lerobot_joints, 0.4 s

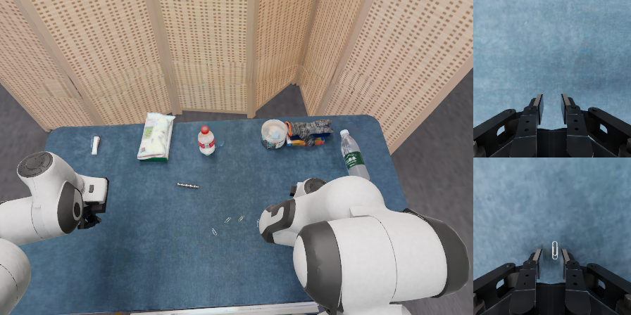R joints 15 6 -14 -165 13 171 -43, 341 -264 33, 0 1 -100, -23 -97 -1, 24. L joints 7 -24 12 -161 7 138 54, 343 357 188, 1 0 -100, -100 -6 -1, 24. Camera 32 -46 1084, 49 -2 -87, -2 -100 1
{"right_j1.pos": 14.9, "right_j2.pos": 6.0, "right_j3.pos": -14.0, "right_j4.pos": -165.4, "right_j5.pos": 12.6, "right_j6.pos": 170.8, "right_j7.pos": -43.4, "right_grip.pos": 28, "left_j1.pos": 6.5, "left_j2.pos": -23.7, "left_j3.pos": 11.8, "left_j4.pos": -161.0, "left_j5.pos": 6.9, "left_j6.pos": 137.7, "left_j7.pos": 53.6, "left_grip.pos": 28}

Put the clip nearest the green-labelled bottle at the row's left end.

{"right_j1.pos": 12.9, "right_j2.pos": 9.3, "right_j3.pos": -11.7, "right_j4.pos": -164.4, "right_j5.pos": 14.3, "right_j6.pos": 173.2, "right_j7.pos": -45.3, "right_grip.pos": 28, "left_j1.pos": 6.5, "left_j2.pos": -23.3, "left_j3.pos": 11.8, "left_j4.pos": -161.0, "left_j5.pos": 6.8, "left_j6.pos": 137.9, "left_j7.pos": 53.5, "left_grip.pos": 28}
